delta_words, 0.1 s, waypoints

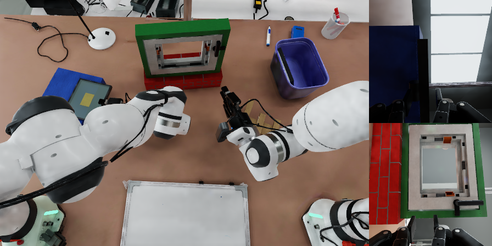R 157 766 444, -36 -1 93, 0 -100 -2, 31. L -316 815 414, -97 -4 25, 4 -100 0, 40. Camera 927, 1 93 38, 100 -1 0

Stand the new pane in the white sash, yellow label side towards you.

R right 0 tipaway 0 open 1 L left 7 up 1 cw 1 tipright 2 close 1
